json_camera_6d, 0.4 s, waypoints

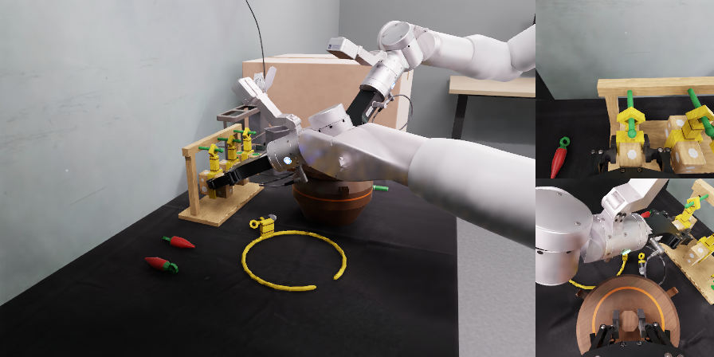R 132 -58 747, -56 82 -12, -58 -29 76, 24. L -95 1 756, -81 29 51, 41 -34 85, 34. Camera 364, -2 -93 -37
{"right": {"position": [0.132, -0.058, 0.747], "rotation": [-0.589, -0.497, -0.638, -0.580, -0.289, 0.761], "gripper": 0.024}, "left": {"position": [-0.095, 0.001, 0.756], "rotation": [-0.416, -0.895, -0.163, 0.408, -0.344, 0.845], "gripper": 0.034}}

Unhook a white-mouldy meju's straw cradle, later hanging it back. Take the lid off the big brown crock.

{"right": {"position": [0.155, -0.092, 0.761], "rotation": [-0.579, -0.499, -0.645, -0.591, -0.288, 0.753], "gripper": 0.021}, "left": {"position": [-0.089, 0.000, 0.753], "rotation": [-0.417, -0.894, -0.163, 0.409, -0.344, 0.845], "gripper": 0.030}}
